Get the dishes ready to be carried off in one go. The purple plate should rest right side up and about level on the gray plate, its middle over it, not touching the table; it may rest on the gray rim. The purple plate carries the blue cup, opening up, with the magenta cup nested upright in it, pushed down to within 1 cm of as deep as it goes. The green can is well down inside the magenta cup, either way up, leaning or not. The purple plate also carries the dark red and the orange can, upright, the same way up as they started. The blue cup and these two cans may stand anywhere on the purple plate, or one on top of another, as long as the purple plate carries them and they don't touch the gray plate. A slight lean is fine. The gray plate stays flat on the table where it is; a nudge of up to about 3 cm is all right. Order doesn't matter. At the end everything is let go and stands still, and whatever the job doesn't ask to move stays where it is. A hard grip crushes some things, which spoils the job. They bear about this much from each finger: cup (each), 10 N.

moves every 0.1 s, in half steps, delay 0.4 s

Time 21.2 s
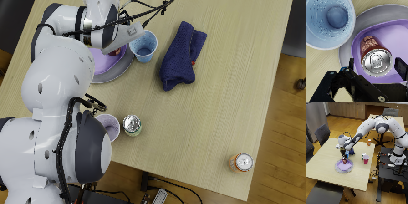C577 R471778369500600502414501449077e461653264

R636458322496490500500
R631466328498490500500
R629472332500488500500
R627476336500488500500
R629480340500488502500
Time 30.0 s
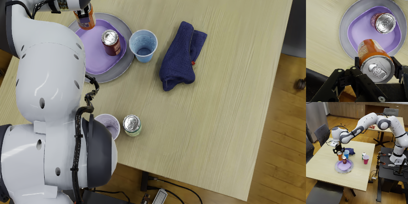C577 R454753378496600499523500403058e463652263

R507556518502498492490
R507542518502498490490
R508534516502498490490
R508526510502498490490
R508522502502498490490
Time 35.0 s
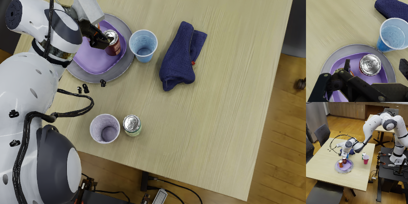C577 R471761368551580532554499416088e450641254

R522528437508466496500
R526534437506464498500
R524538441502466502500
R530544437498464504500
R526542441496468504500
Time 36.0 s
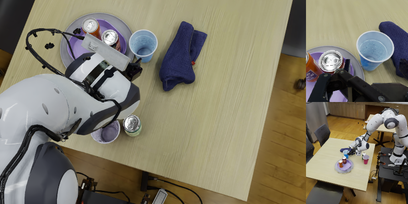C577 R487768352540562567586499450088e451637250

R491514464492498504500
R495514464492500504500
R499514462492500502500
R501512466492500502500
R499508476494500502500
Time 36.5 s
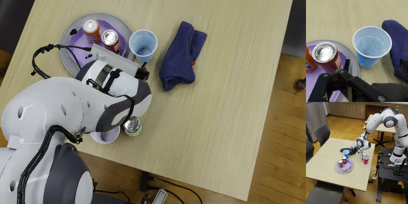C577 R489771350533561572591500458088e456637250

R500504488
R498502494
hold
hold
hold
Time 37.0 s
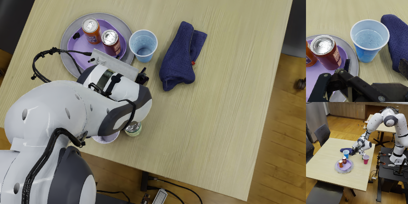C577 R489773346533563570591500458088e457636249

hold
hold
R502500504
R502500504
R502500504
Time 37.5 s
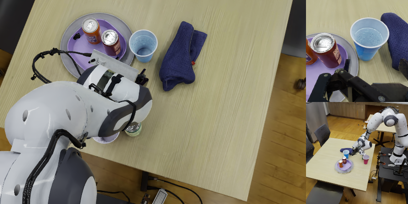C577 R489773345532564570591500458088e457635249

R502500504
R500500504
R500500504
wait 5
R506514514
R513524526
R524548551
R530570571
R533588581e539588581
R531598585e547598583
R526592573
R524578563
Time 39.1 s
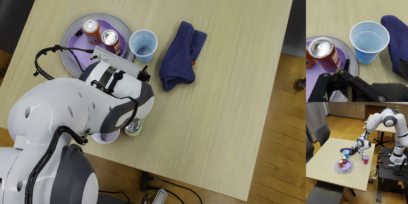C577 R491774349533564570591500458088e458638251

R511560544
R501544528
R497530516e522524513
R494518510e520514507
R498512506
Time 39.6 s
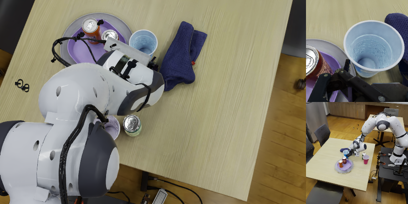C577 R497786360533564569590500457088e464650262

R500508506
R498508504
R494508504
R496508504500500500492
R498506504500500498492
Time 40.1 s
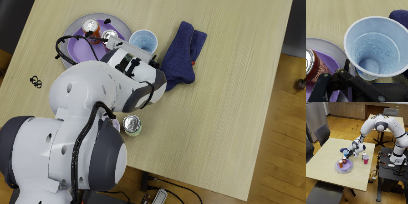C577 R498790363532565569591500458088e467654264

R502498502500500498494
R504490500e516492494
R504474498e519480483
R504462494
R506438494
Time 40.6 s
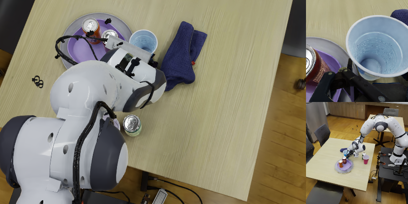C577 R497791363532565569591500458079e468654264

R502420492
R494394486500504500500
R489374480e492416434
R479352473498512500500e471402421
R469338467498518500500
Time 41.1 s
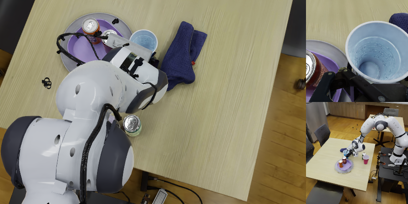C577 R498788364532564569591499458079e470652263

R443338460500522500500
R419346455500522500500
R390372447500524500500
R378396440498524498500
R372434434498526496500
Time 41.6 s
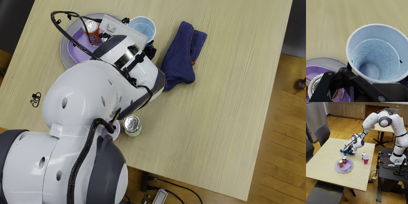C577 R495766367536565567588500453079e467642255

R370464430498528494500
R378504438498528494500
R386532450498526496500
R423566466498524496500
R457592483498522496500
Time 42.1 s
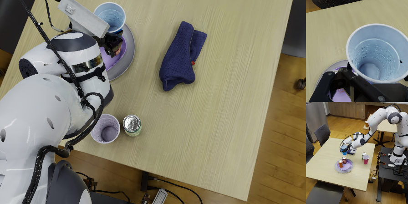C577 R472746365543565563581502442079e456630242

R490620494500516496500
R506640504502512496500
R512634506504510496500
R510622508506506496500
R508594510508504496500
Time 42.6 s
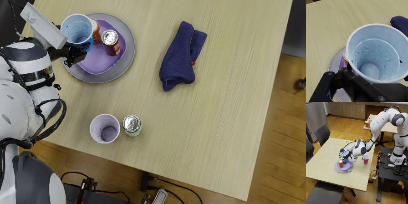C577 R451754359550566556574500433079e447632243

R506572512508504496500
R506550512508504498500
R504538512508502498500
R506526504508502496500
R506522494508502496500
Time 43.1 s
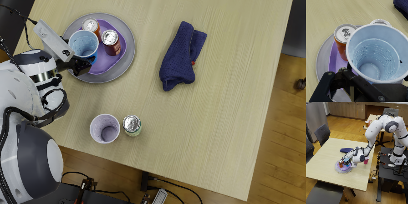C577 R452778358552567553572498431079e442644255

R506510494508502496500
R506502496508502496500
R504494500508502496500
R506490500508502496500
R506490502508502496500
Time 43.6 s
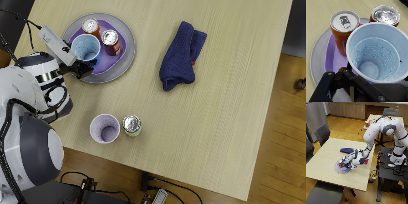C577 R452786359553567552571498430079e441650260

R506490500508502496500
R506490500506502496500
R506494498
R506496496
R506498494
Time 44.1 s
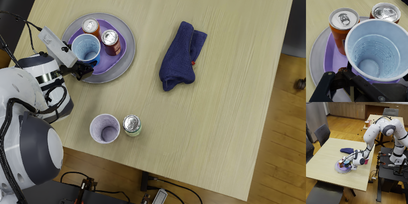C577 R452787358553566553571499430079e441650260

R506500494
R504500494
R502500494
R500500496
hold
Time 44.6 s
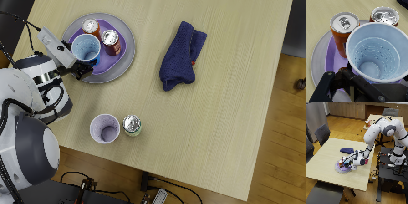C577 R452786359554564554571500429079e439651260

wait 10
R498498500500500500508
R498500498500500500508
R494492490500500500506
R487486482
R473466463
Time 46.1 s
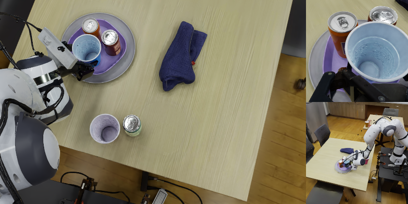C577 R453786358554564554571500429082e439650259

R460450447
R455424419500508500500
R457406397500516500500
R475410355498538500500
R494424318498558498500
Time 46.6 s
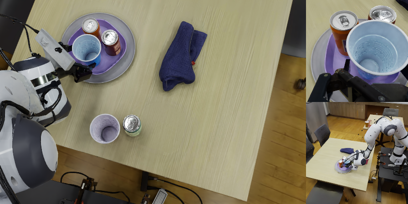C577 R450784356554564555572500430088e439648257

R511450292496574498500
R521472279496580498500
R527494287498582498500
R532508299498580500500
R531518347500566500500
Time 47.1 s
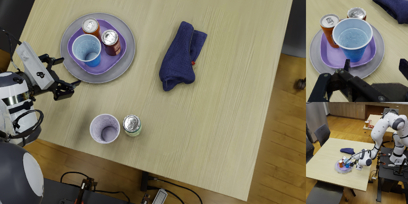C577 R443771335563564544556501417088e438636245

R527524389500552500500
R518516439500534500500
R507510470498520500500
R502504490498512500500
R500504498498508500500
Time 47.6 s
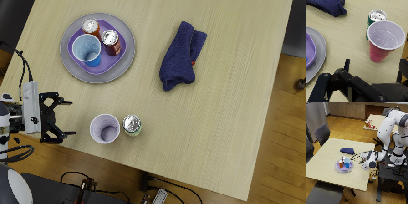C577 R448771299576564509512500401088e437630237

R500502498498508500500
R498502500498506500500
R498502502
R496502506
R494502506
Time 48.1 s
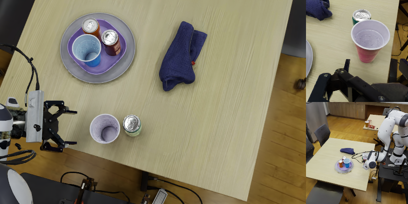C577 R450773293577564503503501400088e437630237

R494504504
R496506504
R498506502
R500504502
hold
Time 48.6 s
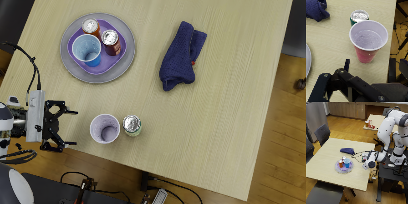C577 R450772293577564501500501400088e437630237

hold
hold
hold
R512508502
R524518505
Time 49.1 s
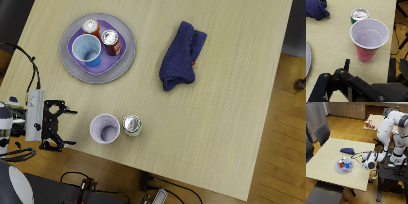C577 R449773293577564500500500400088e437631238

R548542508
R568564512
R580580511
R586590507
R572580504
R558568500504500504500
R536548495506498504500
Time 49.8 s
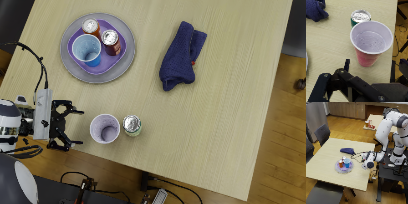C577 R456777294578563499500498400088e437633241

R522536493506498504500
R510522496508498504500
R504514498506498506500
R502510500506498506500
R502508502506498506500
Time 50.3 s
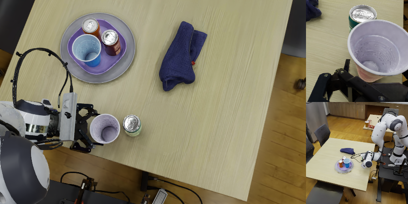C577 R468789293578563497499497400088e439639249

R504508500506498504500
R504508500506498504500
R504506498506498504492
R502502494504498502492
R502492492502500502494
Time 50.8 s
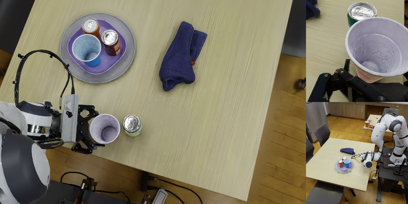C577 R469790293578563498500497400088e439640250

R500482492
R502466492
R502452488
R502432490
R502416490
